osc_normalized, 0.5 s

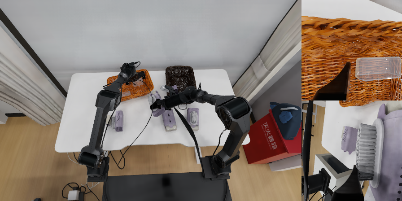R 284 2 183, 2 75 -66, 25 -65 -72, 66. L 567 129 64, 37 -13 -92, 25 -94 23, 90. Camera -148 47 1014, 50 -2 -87, -1 -100 1

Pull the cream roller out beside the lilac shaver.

[0.000, 0.000, 0.000, 0.000, 0.000, 0.000, 0.50, -0.136, -0.043, 0.365, -0.096, 0.047, -0.036, -0.81]
